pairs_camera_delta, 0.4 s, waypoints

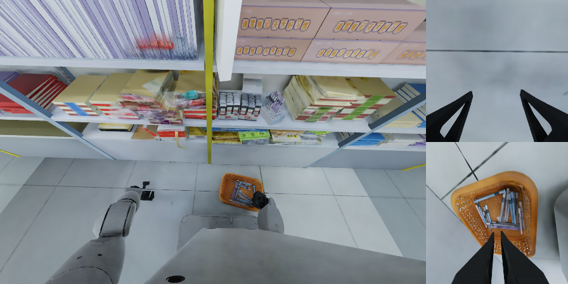R 301 407 920, -3 25 97, -50 83 -24, 12. L -526 444 1015, -1 53 85, 100 2 0, 89. Base. Camera 1153, 1 -53 -85

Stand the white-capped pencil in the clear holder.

R: position x=-1 y=+19 z=+41 rotation rx=-12.6 ry=+1.7 rz=+4.1 grip=+1 | L: position x=+1 y=+0 z=+1 rotation rx=+0.2 ry=+0.0 rz=-0.1 | base forward=+0 left=+0 turn_left=+0.0
